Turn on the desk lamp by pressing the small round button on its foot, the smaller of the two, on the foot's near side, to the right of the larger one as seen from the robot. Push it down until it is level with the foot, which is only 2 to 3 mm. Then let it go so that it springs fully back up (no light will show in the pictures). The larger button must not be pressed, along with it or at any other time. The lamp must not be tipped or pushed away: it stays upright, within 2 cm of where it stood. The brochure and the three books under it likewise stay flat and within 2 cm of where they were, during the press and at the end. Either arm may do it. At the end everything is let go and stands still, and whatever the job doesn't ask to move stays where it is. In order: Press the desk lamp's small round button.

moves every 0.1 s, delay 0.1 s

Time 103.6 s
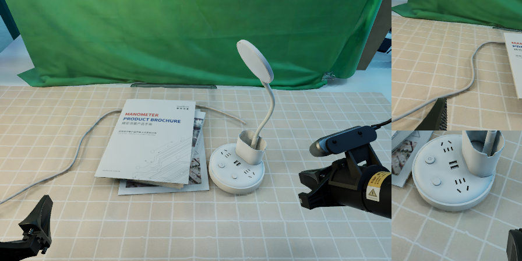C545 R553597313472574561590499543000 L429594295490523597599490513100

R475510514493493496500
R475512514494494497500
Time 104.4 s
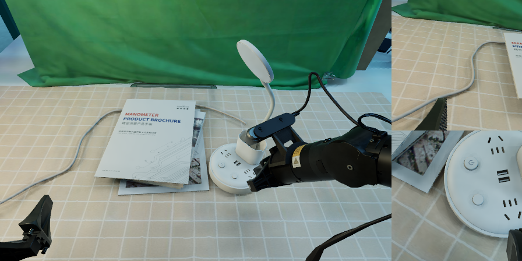C545 R537607322472585544583499555000 L429594295490523597599490513100

R488507507498498499500
R490505506498498499500
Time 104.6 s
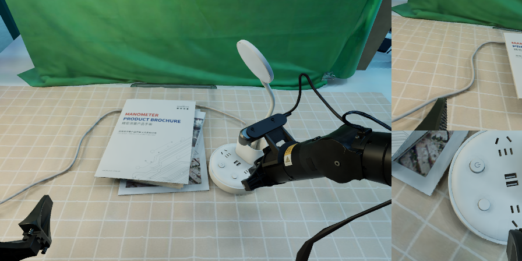C545 R535609324472586542583499556000 L429594295490523597599490513100

R492504505
R492504505
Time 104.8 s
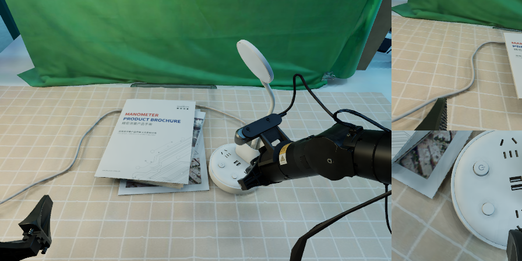C545 R534610324472587541582499557000 L429594295490523597599490513100

R492504505499498499500
R492504506
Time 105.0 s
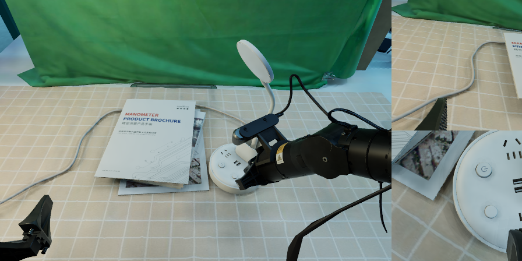C545 R533611325473587540582499557000 L429594295490523597599490513100

R493502505
R495501503
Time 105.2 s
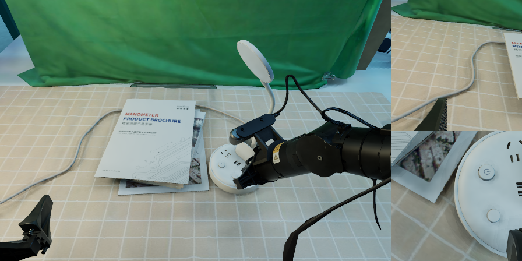C545 R532611325473588540582499558000 L429594295490523597599490513100

R496500503
R497499503
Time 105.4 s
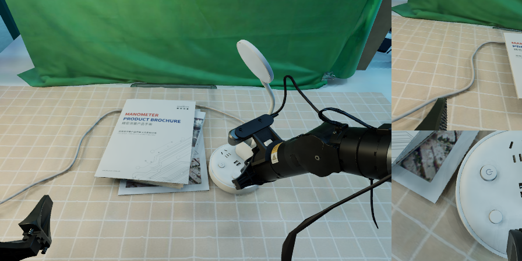C545 R532612325473588539582499558000 L429594295490523597599490513100

R497498503
R497498503
R497499503
R497499503
R497498503
R497498503
R497499503
R497499503
R497498503
R497498503
R497498503
R497498502
R497499502
R498499502
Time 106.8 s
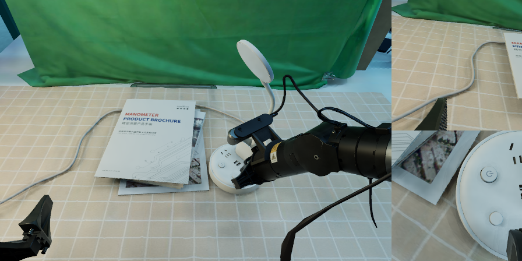C545 R531612326473588539582499558000 L429594295490523597599490513100

R498499502
R498499502
R499499502
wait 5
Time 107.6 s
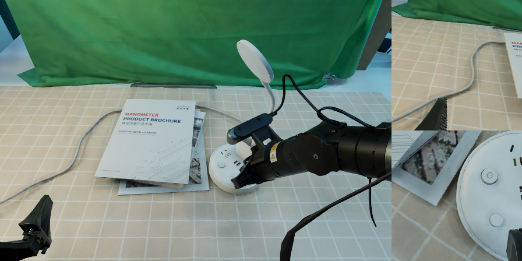C545 R531612326473588539581499558000 L429594295490523597599490513100

hold
hold
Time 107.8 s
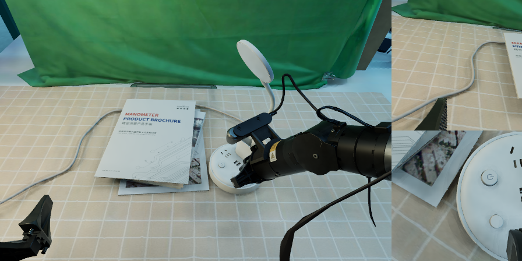C545 R531612326472588540581499558000 L429594295490523597599490513100

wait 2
R496503502499499499500
R493505504
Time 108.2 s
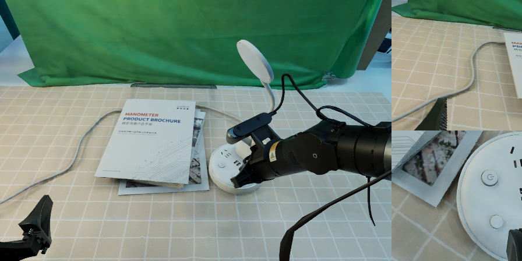C545 R531612326473588539581499558000 L429594295490523597599490513100

R491508506498499499500
R490509506
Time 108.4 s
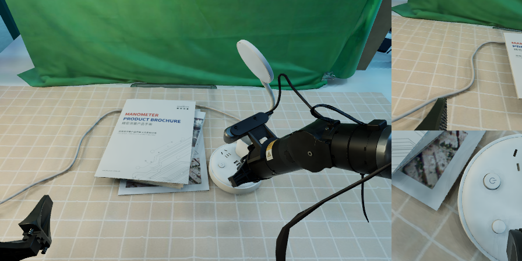C545 R530613327473588538581499559000 L429594295490523597599490513100

R491510505498499499500
R492511503498499499500
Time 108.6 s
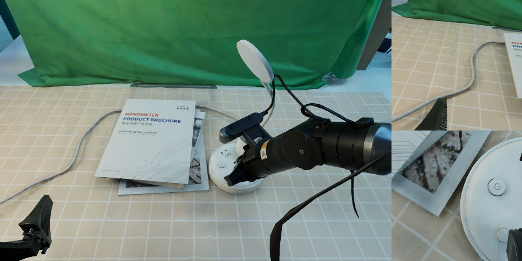C545 R528614328473589537580499559000 L429594295490523597599490513100

R495512501497499498500
R498513499497499498500
